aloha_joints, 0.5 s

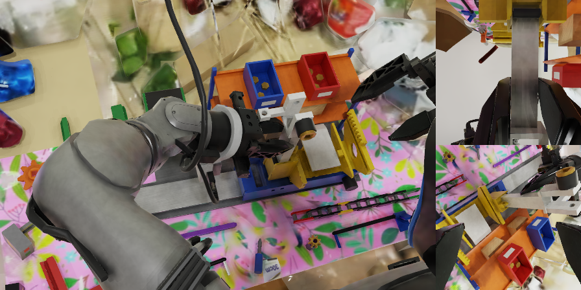R joints -94 -85 102 8 10 -63 30, 238 -125 215, 0 68 -74, 44 66 61, 80. L joints -97 45 -130 13 96 29 38, 269 -27 146, -4 -89 -46, 100 -5 0, 22. Camera 20 194 715, 40 -21 -89, -28 -95 10
[-1.699, 0.793, -2.262, 0.220, 1.683, 0.515, 0.657, 0.27, -1.645, -1.483, 1.788, 0.141, 0.178, -1.094, 0.525, 0.98]

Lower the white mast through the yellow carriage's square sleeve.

[-1.637, 0.753, -2.265, 0.288, 1.695, 0.545, 0.655, 0.11, -1.645, -1.483, 1.788, 0.141, 0.178, -1.094, 0.525, 0.98]
